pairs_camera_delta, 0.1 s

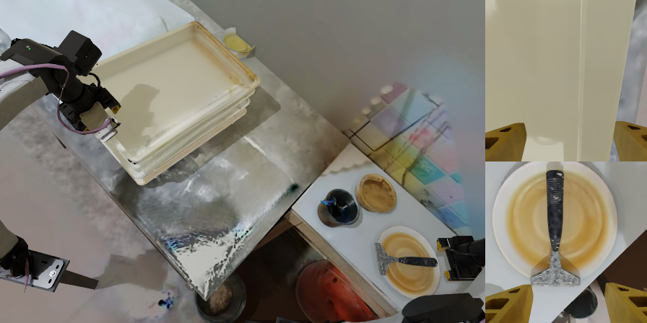R 561 275 795, 3 44 90, 0 90 -44, 52. L -362 -110 740, 2 29 96, -73 66 -19, 61. Camera 884, 22 -44 -87

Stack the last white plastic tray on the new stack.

R: rotation rx=-0.1 ry=+0.0 rz=-0.1 grip=+1 | L: position x=+1 y=+9 z=-29 rotation rx=-3.1 ry=+2.0 rz=+0.5 grip=+1
